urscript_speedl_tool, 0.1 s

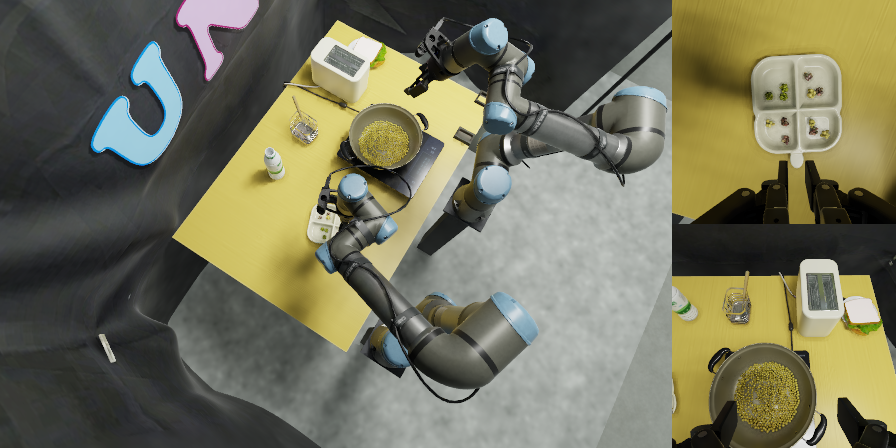R 238 1026 722, -40 88 25, 53 0 85, 87. L 38 1262 359, -5 100 2, 23 -1 97, 18. Camera 1440, 1 97 26, 100 -1 0

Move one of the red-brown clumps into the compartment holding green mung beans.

speedl(in_tool([0.000, 0.000, 0.000, 0.00, 0.00, 0.00]), a=5) # right
rq_move(1) # right
speedl(in_tool([-0.022, 0.030, 0.110, 0.04, -0.15, -0.11]), a=5) # left
rq_move(201) # left
